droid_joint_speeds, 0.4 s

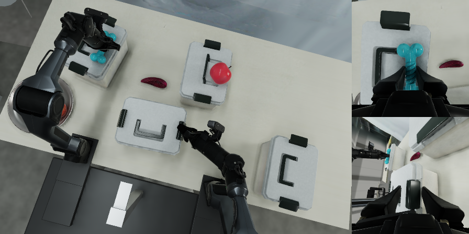R joints -14 58 -13 86 41 -44, 175 -90 155, 40 76 -51, 6 -57 -82, 49. L joints -1 99 -80 -2 62 5, 387 297 162, 26 -1 -97, -2 -100 0, 25. Camera 3 -49 981, 24 0 -97, 29 -95 7

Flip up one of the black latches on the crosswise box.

[0.01, 0.00, 0.00, 0.00, -0.01, 0.01, 0.50, 0.00, 0.00, 0.00, 0.00, 0.00, -0.02, 0.89]
